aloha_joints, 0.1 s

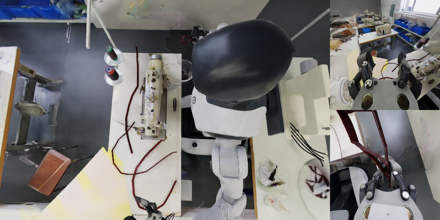R joints -125 -90 159 -94 -67 -53 25, 48 -589 61, 67 -19 -72, -27 -96 1, 3. L joints 104 -51 -153 -123 1 -30 -57, 368 423 550, 90 -42 -8, -42 -91 0, 68. Camera 250 168 1202, 0 -18 -98, -100 -2 0
[1.807, -0.889, -2.667, -2.149, 0.010, -0.520, -0.987, 0.57, -2.189, -1.573, 2.771, -1.648, -1.162, -0.928, 0.433, 0.02]

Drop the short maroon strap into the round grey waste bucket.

[1.807, -0.889, -2.667, -2.149, 0.010, -0.520, -0.987, 0.58, -2.136, -1.558, 2.659, -1.466, -1.279, -0.745, 0.272, 0.00]
